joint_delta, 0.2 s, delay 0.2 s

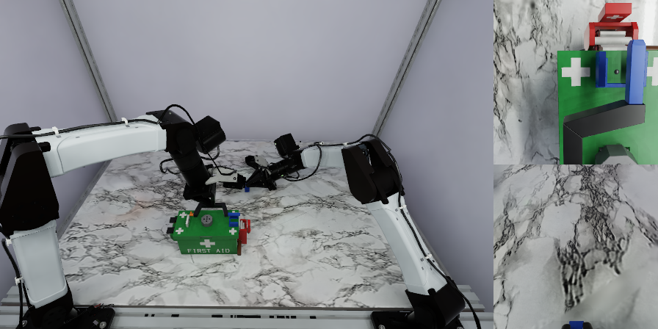R joints 28 146 110 -20 -54 -50, 440 -13 33, -9 87 -49, 99 10 1, 7. L joints -46 108 95 -67 11 42, 253 92 145, 0 -26 -96, -100 -2 1, 9. Camera -175 -1 643, 76 0 -65, 1 -100 1

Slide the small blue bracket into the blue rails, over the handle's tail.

R499496507481503497493 L500500488513500501491
